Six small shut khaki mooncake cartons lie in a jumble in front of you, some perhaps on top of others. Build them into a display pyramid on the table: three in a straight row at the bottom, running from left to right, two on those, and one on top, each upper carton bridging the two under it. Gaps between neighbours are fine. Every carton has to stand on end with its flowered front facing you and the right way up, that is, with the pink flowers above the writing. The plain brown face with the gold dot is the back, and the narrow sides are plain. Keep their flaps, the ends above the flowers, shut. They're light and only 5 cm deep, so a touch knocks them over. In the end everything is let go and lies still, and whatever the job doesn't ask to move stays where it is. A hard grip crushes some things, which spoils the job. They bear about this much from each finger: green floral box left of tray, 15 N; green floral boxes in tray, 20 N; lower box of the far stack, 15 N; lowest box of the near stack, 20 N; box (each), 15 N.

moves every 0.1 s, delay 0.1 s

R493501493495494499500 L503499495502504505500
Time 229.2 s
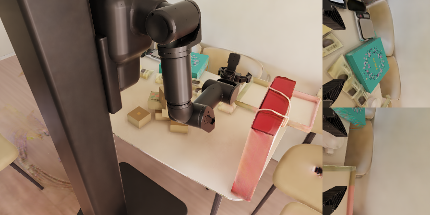C540 R597670528547526584587500452105e520633403 L471671590566557548559501419106e398633482

R485502485490488499500 L506498490503509510500
R481502477487487498500 L509497480503512511500e474491515
R476502475487487498500e523487461 L508498474502512511500e472490512
R473502474488487499500e522485462 L505500468501511511500
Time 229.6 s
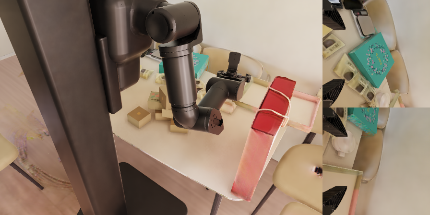C540 R589671521532540586594492468105e525630394 L473670584563565542546512412106e392631486

R474503473489487498500 L505500466501511510500
R479502480493490499500 L504501473500508507500
R479503479492491499500 L503501473500508506500
R476504475491491499500 L502501469499509507500
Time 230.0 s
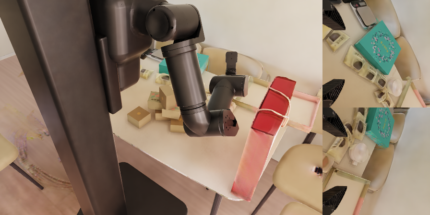C540 R580672511520551584598487484105e531625382 L474670573560572534533517407106e385627488

R477502476492491499500 L501501469499509506500
R477503476492491500500 L501501470499509506500
R476503474491491499500 L500502467499509507500
R476503474492491499500 L502501467499509506500
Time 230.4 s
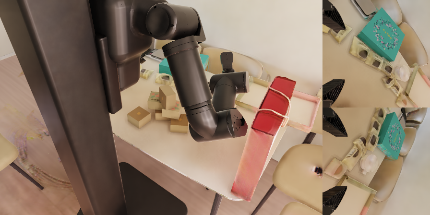C540 R571673501510560579599485499105e535619373 L474671560557578526519518404106e379624490

R475503474492490499500 L501501467498509506500
R475503472491490499500 L499502467498509506500
R475503473491491499500 L500501468499509505500
R475503473491491499500 L500502468498510505500
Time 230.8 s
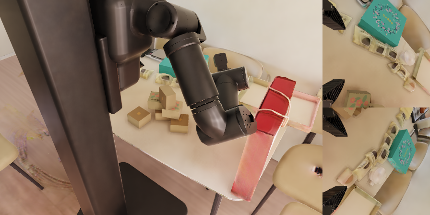C540 R561674491501569572598484514105e539612366 L474671548553583518506517402106e375621494

R474503472491490499500 L499502467498510506500
R475502473492490499500 L499501470498509506500
R475503473491490499500 L500501469498510505500
R475503472490490499500 L499501470498511505500
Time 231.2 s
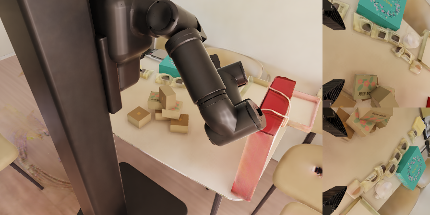C540 R551675480493578562595486529105e543604361 L473672535548588508491514401106e373618499

R477502476492491499500 L498501473498510505500
R476503476492490499500 L498501473498510505500
R474503474490489500500 L498501471497511505500
R479502479492491500500 L499501477498509504500
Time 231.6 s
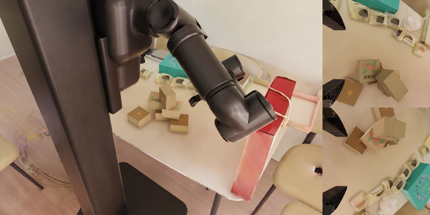C540 R542676469486585550589490544105e548598360 L472673523541591497475508403106e373615505

R483501483493491499500 L499501481499509503500
R485502483492491499500 L498501480498509503500e503498506
R487501487493492499500 L498501482498508503500e504500505
R490500491495494499500 L499501485498506502500
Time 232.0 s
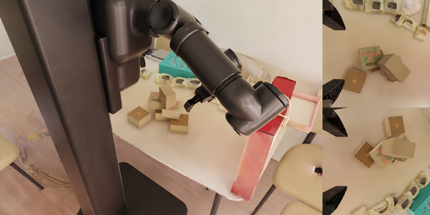C540 R536677463482590540584493553105e553594361 L471673517537593492465505406106e373613509

R492499493496495500500 L499501489499506502500
R493500493496495500500 L499500491499506502500
R495500494496495499500 L499500491499505502500
R495500495496496499500 L499501492499504501500e502502500
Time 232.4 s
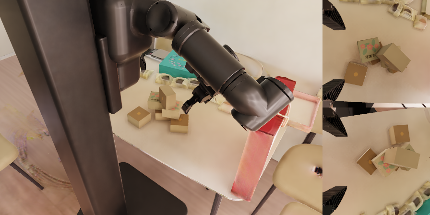C540 R533677460479592532580497560105e557593364 L471673512533594486457502410106e375612512

R495500496497496500500 L499501492499504501500e502503498
R495500495497496500500 L498502492499504502500
R496500495497496499500 L499501493499504502500
R497500498 L500500497
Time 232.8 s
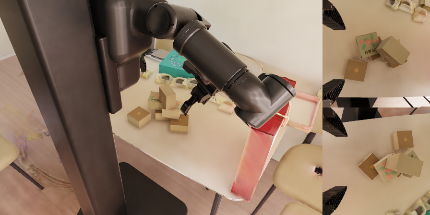C540 R531677458478594527576499565105e559593366 L470673509530594483452499412106e375613513

hold
Le499502496
Le499502496
hold
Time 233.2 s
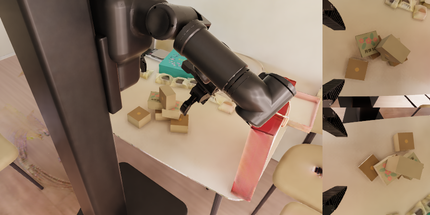C540 R531677458478594526576499565105e559593367 L470673509529594483451499413106e376613513

hold
hold
hold
hold
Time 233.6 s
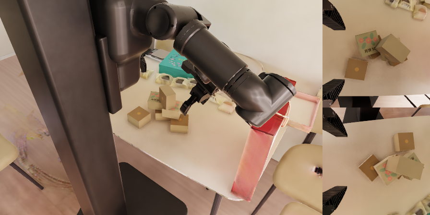C540 R531677458478594526576499565105e560593367 L470673509529594483451499413106e376613513

hold
R502497503501494495495
R504494507502489490495
R501492509503486488495
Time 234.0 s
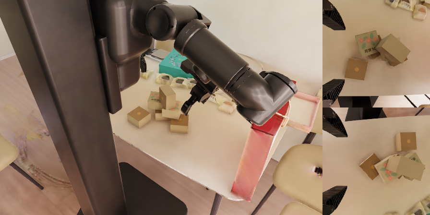C540 R532676459484595526570492571103e561592370 L470673509529594483451499413106e376613512

R500493508502485488495
R499494507501485489495
R499494507502486489495
R500494507502486489495
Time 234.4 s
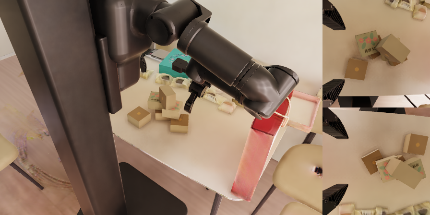C540 R534673463496596528551478583097e565592375 L470673509529594483451499413106e376613512

R499494506501485489495
R499494507501485489495
R497495508501485489495
R498496508501485489495
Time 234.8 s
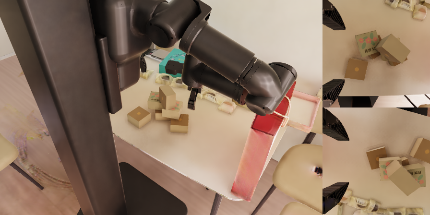C540 R535669466507595530528469591091e567593379 L470673509529594483451499413106e376613512

R498496507500485490495
R499495507500485490495
R500494509501484489495
R499495508500484489495
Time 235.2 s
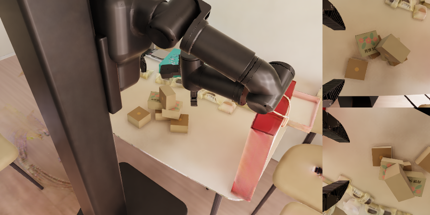C540 R535667469516593534502466594085e568593381 L470673509529594483451499413106e376613512

R500495507500485490495
R499494508500485490495
R500494507500484489495
R500495508500484490495
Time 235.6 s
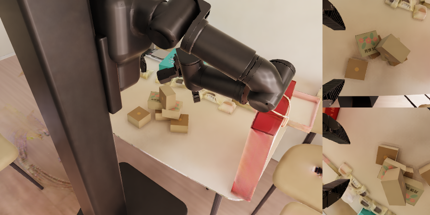C540 R534664472522590538475467591079e569592382 L470673509529594483451499413106e376613512

R501495507500485490495
R501494507500484490495
R499495506499484490495
R500494508499484490495
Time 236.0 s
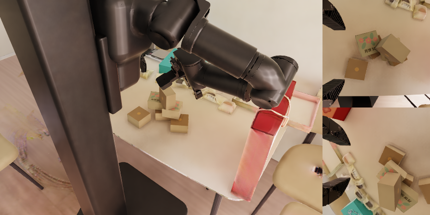C540 R534662475525587543450473583073e570590383 L470673509529594483451499413106e376613512

R498494507499484491495
R499494507500484491500
R498494508500483491500
R497495507499483491500
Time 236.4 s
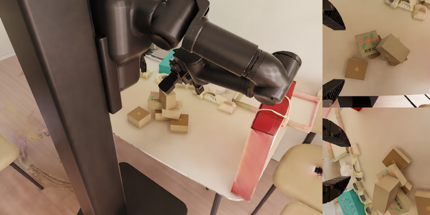C540 R533660477525584548429482568068e572587384 L470673509529594483451499413106e376613512

R497495507499483491500
R496495508499483492500
R495495508499483493500
R495496507500483493500
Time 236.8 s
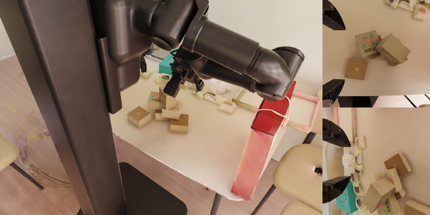C540 R531658480522582552413493548068e573585385 L470673509529594483451499413106e376613512

R494498506500482494500
R493499505499482494500
R494499506499482494500
R492501506500482496500
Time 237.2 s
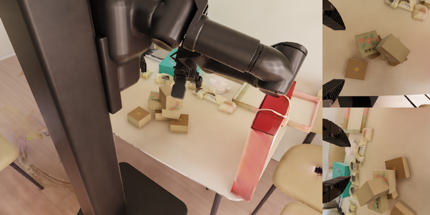C540 R528658481515581556403501524068e574583387 L470673509529594483451499413106e376613512

R490502506501482496500
R489505503500482497500
R488507502500481498500
R487510502502481500500
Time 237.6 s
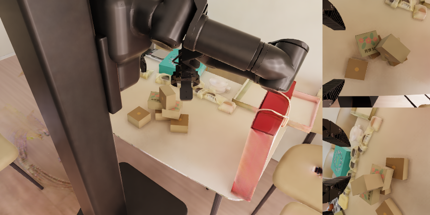C540 R523660483502580560400505496068e575582387 L470673509529594483451499413106e376613512

R485513501502482501500
R485518496502484502500
R484518496503486503500
R488516494502491503500
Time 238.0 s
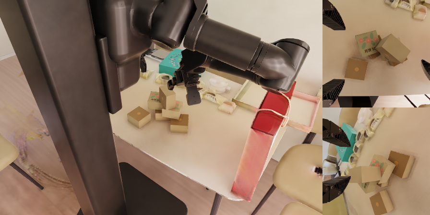C540 R517665484485576563404504472068e575581386 L470673509529594483451499413106e376613512

R490513495502494503500
R491512495501495503500
R492512495501495503500
R494509497501496503500
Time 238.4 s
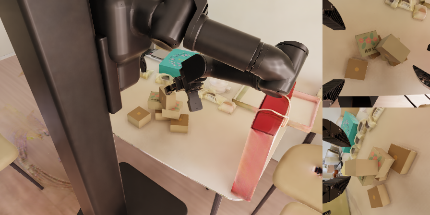C540 R513669483476573564407502464068e574582384 L470673509529594483451499413106e376613512

R495509496500497502500
R496508497501497502500
R494508497501497502500
R495508497501498502500
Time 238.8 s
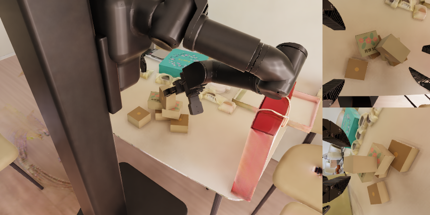C540 R512672483472571564409500460068e573583383 L470673509529594483451499413106e376613512

R496505497
R497503497
R498501499
hold
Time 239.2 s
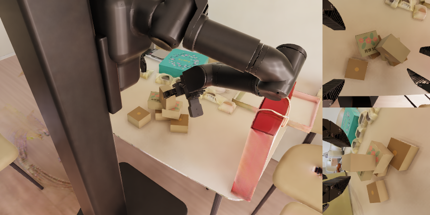C540 R511673482470570565409500459068e573583383 L470673509529594483451499413106e376613512

hold
R498501499
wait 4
R497505504
R494510508
R493512511
